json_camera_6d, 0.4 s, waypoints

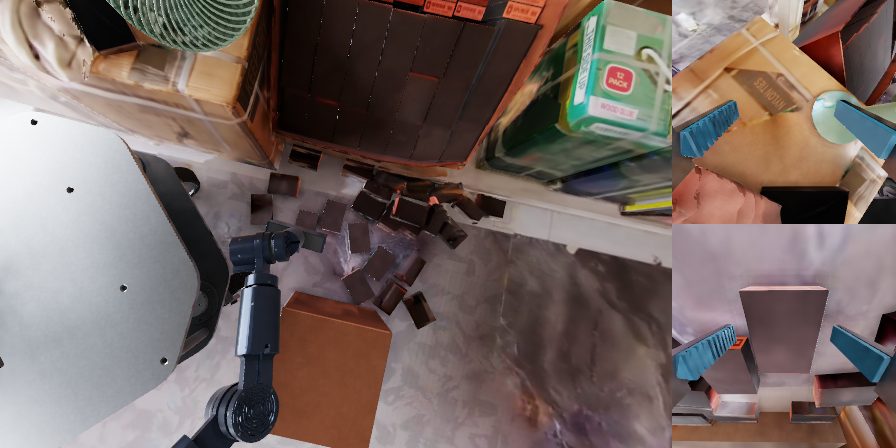R -104 22 827, 2 -8 100, -96 -28 0, 92. L -301 -506 336, 48 -21 85, 51 85 -8, 92. Camera 866, 4 -8 -100
{"right": {"position": [-0.104, 0.022, 0.827], "rotation": [-0.277, 0.957, 0.083, -0.961, -0.277, -0.003], "gripper": 0.092}, "left": {"position": [-0.301, -0.506, 0.336], "rotation": [0.709, -0.474, -0.521, 0.515, 0.854, -0.077], "gripper": 0.092}}

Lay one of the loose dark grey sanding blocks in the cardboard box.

{"right": {"position": [-0.104, 0.024, 0.843], "rotation": [-0.276, 0.958, 0.083, -0.961, -0.276, -0.003], "gripper": 0.092}, "left": {"position": [-0.301, -0.506, 0.336], "rotation": [0.709, -0.475, -0.521, 0.515, 0.854, -0.077], "gripper": 0.091}}
